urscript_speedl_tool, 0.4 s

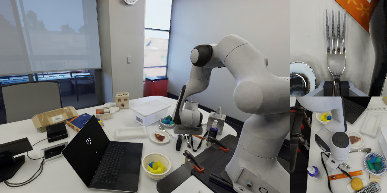R 325 637 897, 0 100 -1, 100 0 -5, 9. Camera 651, 1 34 94, 100 -3 0

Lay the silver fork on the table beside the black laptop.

speedl(in_tool([-0.021, -0.017, -0.136, 0.00, 0.01, -0.06]), a=5)
rq_move(238)
